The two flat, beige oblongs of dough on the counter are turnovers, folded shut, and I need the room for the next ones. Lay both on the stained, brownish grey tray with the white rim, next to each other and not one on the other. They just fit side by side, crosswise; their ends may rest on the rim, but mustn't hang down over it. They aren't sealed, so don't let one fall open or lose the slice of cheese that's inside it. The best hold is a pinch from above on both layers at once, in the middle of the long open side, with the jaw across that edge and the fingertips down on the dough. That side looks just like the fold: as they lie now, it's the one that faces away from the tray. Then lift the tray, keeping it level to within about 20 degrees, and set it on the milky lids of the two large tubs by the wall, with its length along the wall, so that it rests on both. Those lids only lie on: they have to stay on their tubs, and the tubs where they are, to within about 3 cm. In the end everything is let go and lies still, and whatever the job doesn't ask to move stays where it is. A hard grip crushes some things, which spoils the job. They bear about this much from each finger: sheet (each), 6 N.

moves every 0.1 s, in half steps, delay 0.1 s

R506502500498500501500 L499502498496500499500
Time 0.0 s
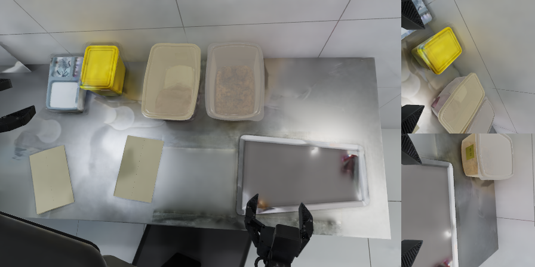C574 R526686258518561577598497479103e493610132 L369649321556558559573501431103e362632207

R511504501496498501500 L499504496490500501500
R526504505493496504494e559510503 L500506494482500501489
R538504508489496505494e575514509 L502508491475500501489
R553504512486494504489 L501510489467500501481e421464538
R556506516485494506491 L503512487461500500485e411456553
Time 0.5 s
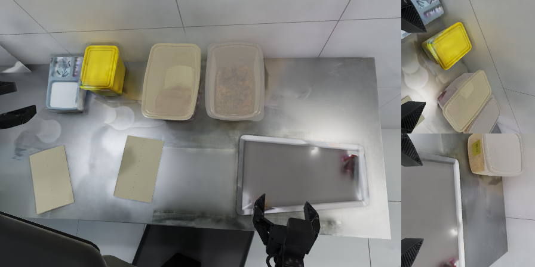C574 R530689257514568572598500482099e502612134 L369651319556566550574489433094e354630211

R562506516485494504488 L500512485459502501480
R563502518485494504492 L501510487461502500486
R564506516485496506489 L499512490461502500481
R565504518487496506492 L501512489461502500486
R564506516485494506489 L499514488459500501481
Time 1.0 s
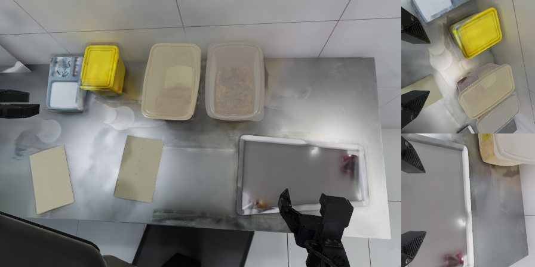C574 R545693259504580560599505487082e519621144 L369655314556580521574463444065e335616228

R564508516483494505492 L499512488459500501486
R564506516485496504489 L492512488457498503481
R561506517485494506492 L491510484451496503486e438352592
R562508514483494507488 L497512480447496504482e456362605
R560510515483494507492 L501516481448496506487e476384610
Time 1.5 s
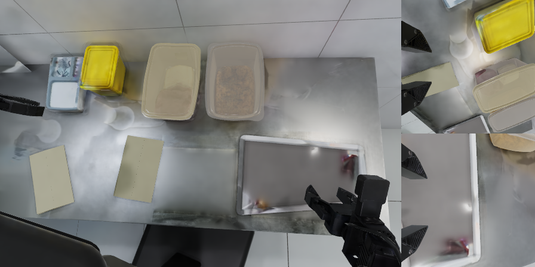C574 R558696261496588548599510490069e535623156 L370658311558581499573448456042e324600241

R558510515484494509489 L512530476460494513487e494426585
R558510513484494509492 L519546470476494519492
R559510513483496507489 L535558461491492521494
R557512511481496507492 L551564459501490527500
R555510512483494507489e565454569 L562572454506488531500e492484479
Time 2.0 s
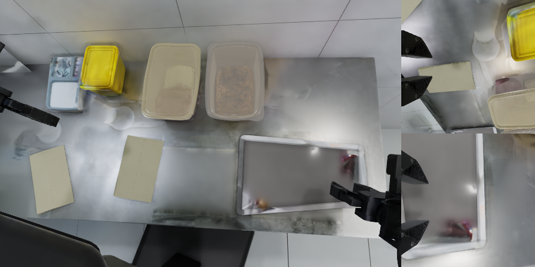C574 R572700263487593533598517493054e552617172 L376668305548586484582450472027e322587255

R559510513483494507492e557452573 L566582436503488534500e491478484
R563510510481494505488 L560588417499492535500
R561510512483494505492 L563582421500494531500
R556506516485494506489 L566574430502494531500
R554508514485496506493 L563568435504496528500
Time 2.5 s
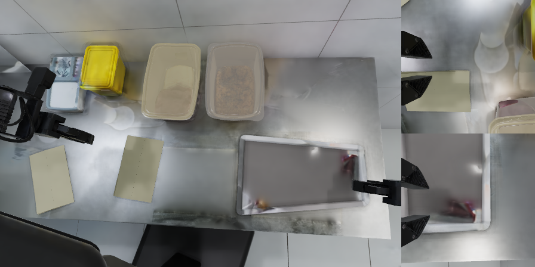C574 R585704264478596517597523495039e563609190 L392687295522598496596478481026e322583257

R531502514492498502495 L538542450500500516500
R518500514494498502495 L527538453498502517500
R521502507495498504500 L536546463502496522500
R515504508 L531540454499504521500
R508500506498498501500 L520532451497506513500
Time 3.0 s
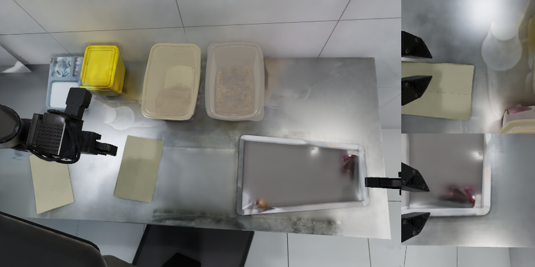C574 R593705265475596509596526495031e564607203 L403698288504600502599496486026e335576284

L507518473497502505500
L504508482
L501502496
hold
hold
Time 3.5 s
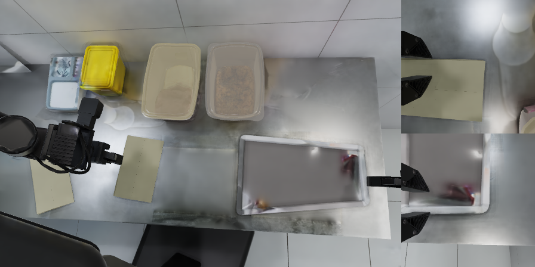C574 R593705266474596508596526496031e564607205 L405701283501600500599499485026e343578292

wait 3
R499514496 L498514499
R498528494 L493526498500502500500
R494548487 L486546494501506502500
R493560483498498501500 L483560492501508502500
R494550485 L485562490499508502500
R495536489 L485558490499506502500
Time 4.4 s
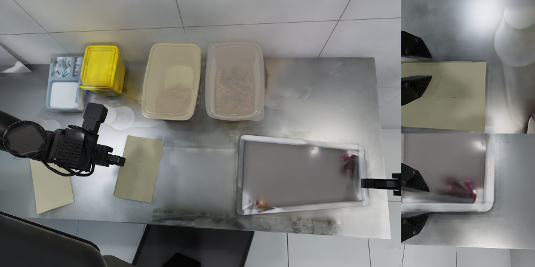C574 R593714265474596508597526497031e562610206 L403711283501600501598500481026e347581295

R498524494500500500495 L492542494
R499518496500500500495 L494528493
R501514496500500500477 L499518496
R499510496500500500479 L498516499
R498506499500500500479 L500510500
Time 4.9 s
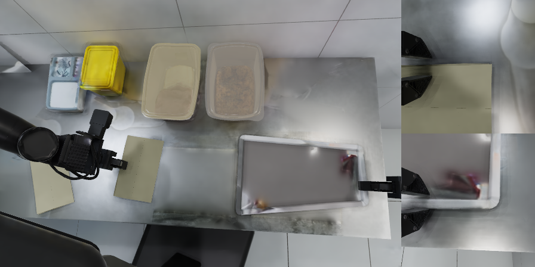C574 R592719264474596508597526498019e560612208 L401719282500600500598500479026e351586297

R499504498500500500483 L500506500
R499504498500500500483 L500504500
R499504498498500499483 L498500501
R498504499
R498504499
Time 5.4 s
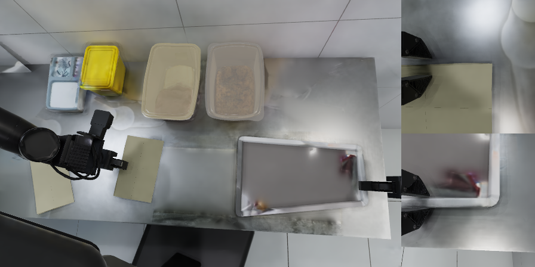C574 R592719264474596508597526497018e560612209 L401719282500600500598500479025e351587297

R499504498
R499504498
R499504498
R499504498
R497504497
R497504497
R499504496
R499504496
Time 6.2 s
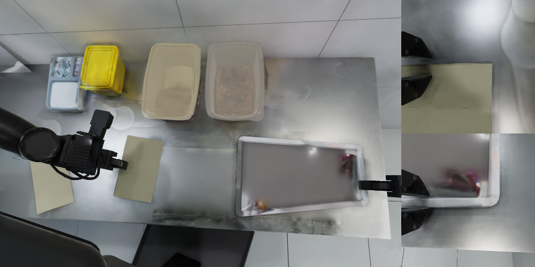C574 R592719264475596508597526497018e560612209 L401719282500600500598500479025e351586297

R499504496
R499504496
R499504496
R499504496 L498496501
R499504496 L498492501
R499504496 L498494501500500500483
R499504496 L500496500500500500483
R499504496 L500498500500500500487
R499504496
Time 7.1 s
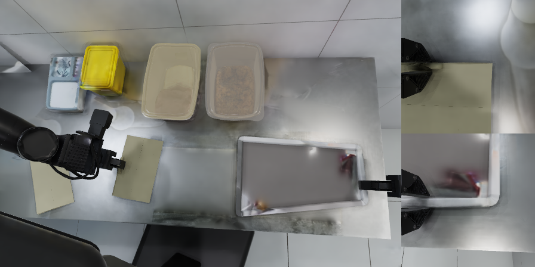C574 R592719264475596508597526497018e560612209 L401719282500600500598500479011e351586297

R499504496
R499504496
R499504496
R499504496 L500492500
R499504496 L500484500
R499504496 L502464499
